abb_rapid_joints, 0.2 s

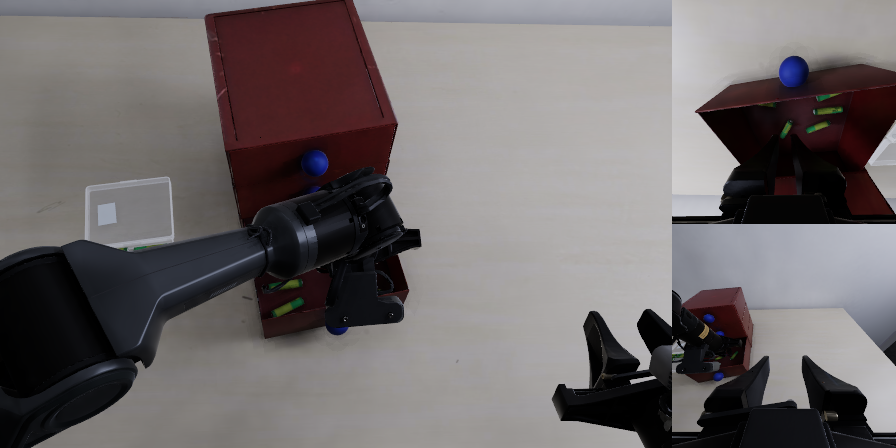R joints 4 14 -19 1 35 1, 175 -286 244, 91 8 -41, 8 -100 -2, 41. L joints -54 128 -98 14 58 112, 310 -52 66, 26 3 -97, -13 99 0, 16. Camera 14 -19 722, 46 -3 -89, 3 -100 5
T_ROB_R: MoveAbsJ [4.3,13.6,-18.7,0.9,35.3,0.6], vmax, fine, tool0;
T_ROB_R: g_MoveTo 41.0;
T_ROB_L: MoveAbsJ [-54.4,127.8,-97.6,13.7,58.3,111.9], vmax, fine, tool0;
T_ROB_L: g_MoveTo 16.1;

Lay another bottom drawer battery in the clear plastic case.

T_ROB_R: g_MoveTo 42.0;
T_ROB_L: MoveAbsJ [-53.3,130.0,-98.2,13.3,56.8,113.0], vmax, fine, tool0;
T_ROB_L: g_MoveTo 15.8;
